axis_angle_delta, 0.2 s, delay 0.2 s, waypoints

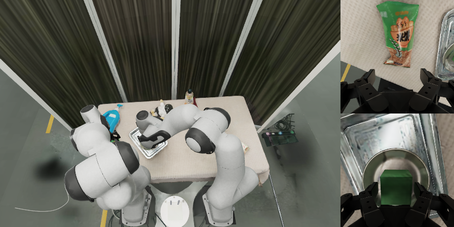R 366 194 48, 0 0 -100, 41 -91 0, 65. L 270 408 158, -22 -15 -96, 57 -82 -1, 81. Camera -158 32 1224, 53 1 -85, 1 -100 -1

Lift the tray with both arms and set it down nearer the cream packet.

right position: 0.2 -0.1 5.2; rotation: 0.43 0.59 -0.68 0.3; gripper: 6.2
left position: 4.4 -3.7 -3.0; rotation: -0.74 -0.30 0.60 5.0; gripper: 3.6
